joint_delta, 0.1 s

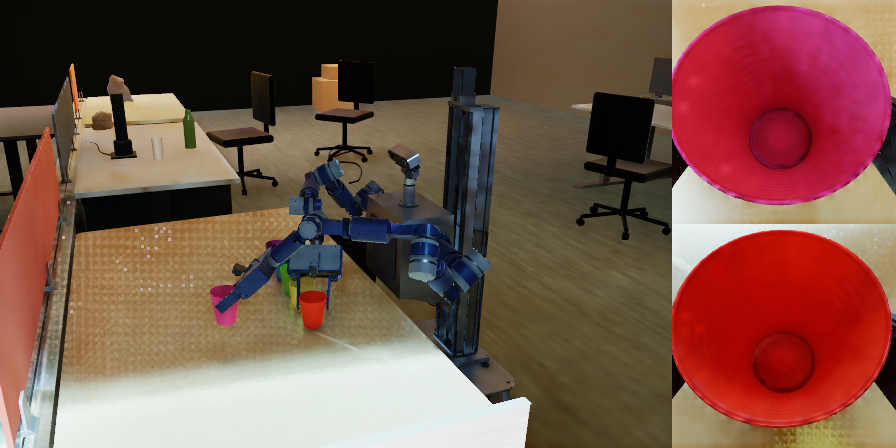R joints -130 -122 158 -46 152 44 3, 469 261 66, 27 66 -70, 92 -38 0, 75. L joints -50 57 41 -82 -126 43 -7, 707 277 128, 63 -35 -69, -48 -88 0, 73. Torso joints 185. Base. Camera 910 1706 854, -31 -89 -34, -94 33 0

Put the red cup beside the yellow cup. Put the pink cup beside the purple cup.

R501502500487496486504511 L500500500500500500500478
